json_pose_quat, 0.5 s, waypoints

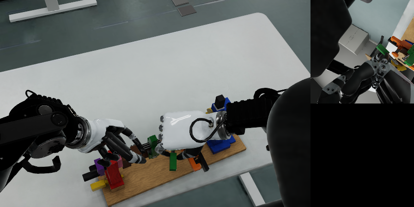R 304 46 170, -27 28 -92, 41 90 16, 14, tips -46 127 177, -52 166 196, -52 124 145, -72 130 134, -91 136 124. L 286 118 251, -38 -85 -37, 80 -11 -59, 33, tips 52 110 185, 55 179 196, 55 125 144, 76 130 135, 96 133 126. Camera -14 172 858, 56 -15 -82, -26 -97 0
{"right": {"position": [0.304, 0.046, 0.170], "rotation": [0.163, -0.195, -0.960, -0.114], "gripper": 0.014, "thumb": [-0.046, 0.127, 0.177], "index": [-0.052, 0.166, 0.196], "middle": [-0.052, 0.124, 0.145], "ring": [-0.072, 0.130, 0.134], "little": [-0.091, 0.136, 0.124]}, "left": {"position": [0.286, 0.118, 0.251], "rotation": [0.130, 0.505, 0.654, -0.548], "gripper": 0.033, "thumb": [0.052, 0.110, 0.185], "index": [0.055, 0.179, 0.196], "middle": [0.055, 0.125, 0.144], "ring": [0.076, 0.130, 0.135], "little": [0.096, 0.133, 0.126]}}

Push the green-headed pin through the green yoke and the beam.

{"right": {"position": [0.304, 0.045, 0.170], "rotation": [0.163, -0.196, -0.960, -0.114], "gripper": 0.000}, "left": {"position": [0.277, 0.109, 0.212], "rotation": [0.134, 0.235, 0.715, -0.644], "gripper": 0.038}}
